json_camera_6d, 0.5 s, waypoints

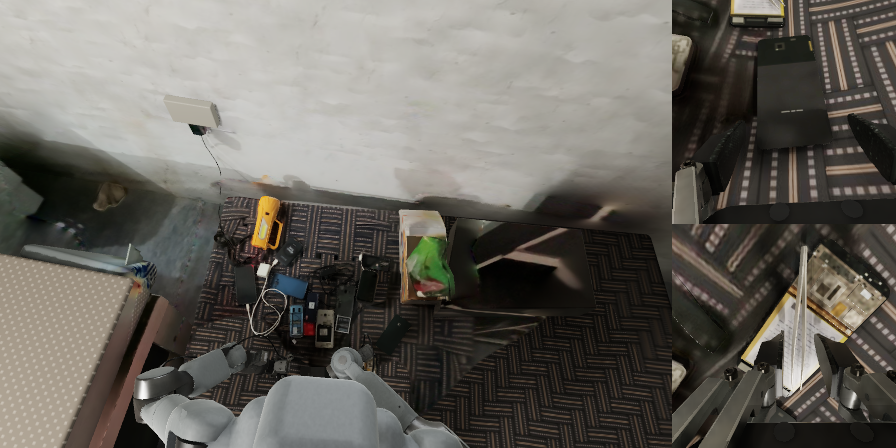R 82 522 1497, 15 37 91, 57 72 -39, 27. L -123 563 1511, 75 39 53, -4 83 -55, 80. Camera 1587, 2 -44 -90
{"right": {"position": [0.082, 0.522, 1.497], "rotation": [0.805, -0.584, 0.103, 0.572, 0.720, -0.392], "gripper": 0.027}, "left": {"position": [-0.123, 0.563, 1.511], "rotation": [0.662, -0.390, -0.640, -0.042, 0.833, -0.552], "gripper": 0.080}}

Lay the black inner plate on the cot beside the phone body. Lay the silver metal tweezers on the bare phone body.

{"right": {"position": [0.084, 0.499, 1.449], "rotation": [0.805, -0.585, 0.097, 0.572, 0.722, -0.388], "gripper": 0.030}, "left": {"position": [-0.142, 0.525, 1.459], "rotation": [0.661, -0.390, -0.641, -0.041, 0.834, -0.550], "gripper": 0.082}}
